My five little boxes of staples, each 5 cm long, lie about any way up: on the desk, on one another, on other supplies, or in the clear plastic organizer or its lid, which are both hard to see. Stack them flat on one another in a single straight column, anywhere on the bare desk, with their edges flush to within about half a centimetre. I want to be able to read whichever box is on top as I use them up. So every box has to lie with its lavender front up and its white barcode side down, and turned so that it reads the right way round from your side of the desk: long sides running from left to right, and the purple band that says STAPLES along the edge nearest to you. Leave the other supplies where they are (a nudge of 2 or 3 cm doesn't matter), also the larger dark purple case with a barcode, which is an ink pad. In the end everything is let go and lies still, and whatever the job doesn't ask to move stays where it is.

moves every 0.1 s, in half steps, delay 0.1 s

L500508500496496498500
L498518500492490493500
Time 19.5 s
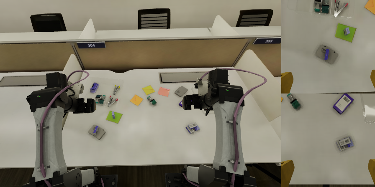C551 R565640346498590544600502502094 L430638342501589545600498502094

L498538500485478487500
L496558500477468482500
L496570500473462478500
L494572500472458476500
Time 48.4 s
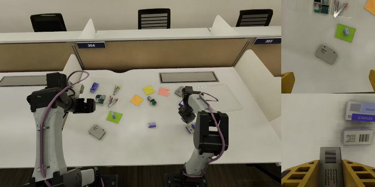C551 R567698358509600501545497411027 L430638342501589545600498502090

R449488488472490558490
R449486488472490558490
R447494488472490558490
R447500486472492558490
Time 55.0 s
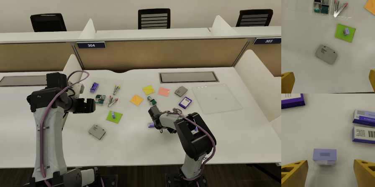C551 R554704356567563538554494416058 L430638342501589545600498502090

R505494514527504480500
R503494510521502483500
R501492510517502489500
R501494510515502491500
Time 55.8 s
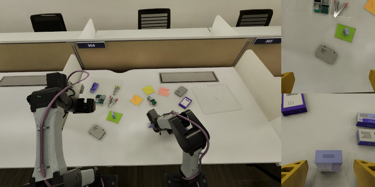C551 R555707357572554543552498415058 L430638342501589545600498502090

R502492504510502495500
R502490504508502495500
R502488504508502495500
R502488502509500493500
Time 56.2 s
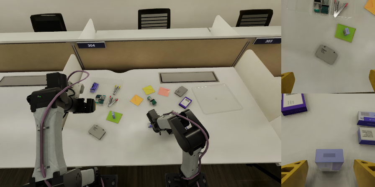C551 R555708358572554543552499415058 L430638342501589545600498502090

R502488502509500493500
R502488502509500493500
R502486504506500494500
R502486504506500494500
R502486502506500494500
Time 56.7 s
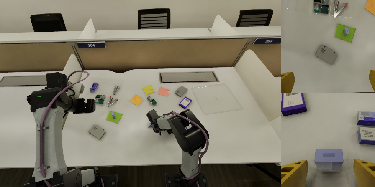C551 R555708358572554544552499415058 L430638342501589545600498502090

R502486502506502494500
R502486502506502494500
R502486502507500492500
R502486502507500492500
R502486502507500492500
R502486502507500492500
R502486502506500494500
R502488502506500494500
R502492502
R500492502
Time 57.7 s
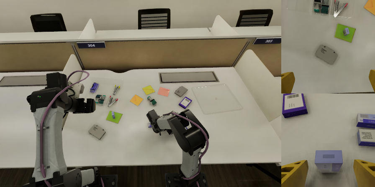C551 R555707358573552545552499415058 L430638342501589545600498502090

R500492502
R500494502
R500494502
R500494502
R500494502
R500494502
R500494502502502498460
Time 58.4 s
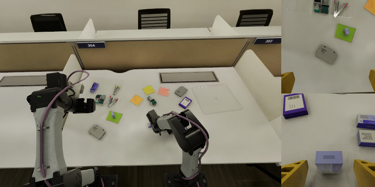C551 R555707358573551545552500415058 L430638342501589545600498502090

R500494502502502500460
R498496502502502500460
R498496502500500500474
R498496502500500500474
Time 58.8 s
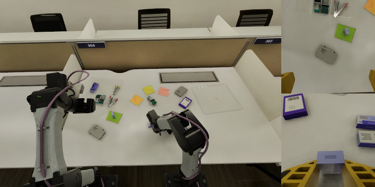C551 R555707358574550545552500415027 L430638342501589545600498502090

R498496502500500500474
R494480502500502506490
R490466501497504512490
R476448502494506526490
R464434504491508541490
